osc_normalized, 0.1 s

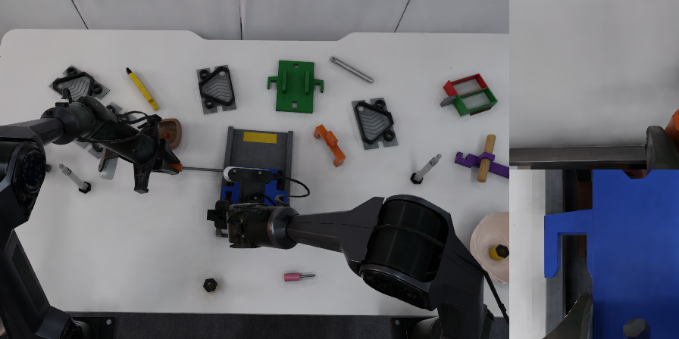R 238 1 43, 35 -4 -94, -9 -100 1, 88. L 344 173 49, -5 -51 -86, 100 -9 -1, 16. Camera -1 1 858, 38 0 -92, -1 -100 0

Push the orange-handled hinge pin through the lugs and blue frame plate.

[0.000, 0.000, 0.000, 0.000, 0.000, 0.000, 0.06, -0.004, -0.027, 0.000, 0.000, 0.000, 0.000, 1.00]
